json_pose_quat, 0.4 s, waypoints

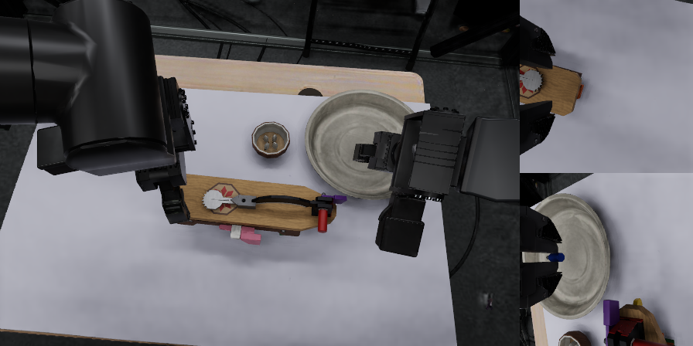R 485 -153 120, 42 2 -91, 10 99 7, 11. L 385 162 157, 4 0 -100, 97 23 4, 43. Camera 155 21 759, 41 3 -91, 7 -100 0
{"right": {"position": [0.485, -0.153, 0.120], "rotation": [0.216, 0.058, 0.975, 0.022], "gripper": 0.011}, "left": {"position": [0.385, 0.162, 0.157], "rotation": [0.013, 0.619, 0.785, 0.013], "gripper": 0.043}}

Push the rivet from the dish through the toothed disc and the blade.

{"right": {"position": [0.469, -0.109, 0.219], "rotation": [0.106, 0.204, 0.968, 0.099], "gripper": 0.000}, "left": {"position": [0.376, 0.156, 0.189], "rotation": [-0.004, 0.428, 0.902, 0.063], "gripper": 0.044}}
